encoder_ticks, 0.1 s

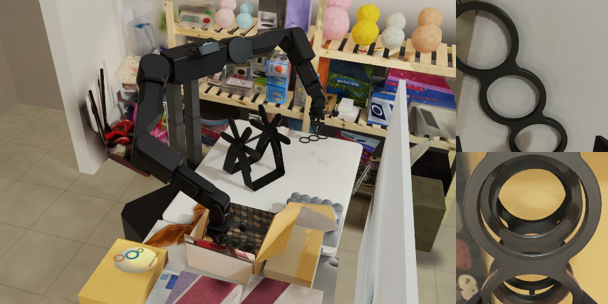R joints -61 34 89 -59 -75 2 64, 632 -263 48, 1 1 -100, 50 -87 0, 50. L joints 21 -85 -66 89 129 33 -30, 333 565 67, 3 -1 -100, 75 -66 3, 77. Torso joints 80. Base. Camera 1570 -962 1233, -65 51 -56, 62 79 0
1353,2430,3058,1380,1190,2069,2779,50,2287,1079,1299,3057,3515,2423,1705,77,80,0,0,2048

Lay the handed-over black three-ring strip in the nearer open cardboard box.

1355,2426,3058,1388,1191,2070,2776,42,2272,1120,1288,3011,3515,2401,1725,78,80,0,0,2048
